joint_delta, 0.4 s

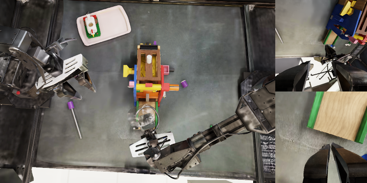R joints 32 39 -14 -27 72 112, -180 -5 33, 39 16 -91, 34 -94 -2, 0. L joints -6 -34 36 169 -57 65, -77 190 241, -23 -50 -83, 39 -83 40, 45. Camera -225 26 863, 25 2 -97, 5 -100 0

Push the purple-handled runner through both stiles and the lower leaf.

L505511566503497503501
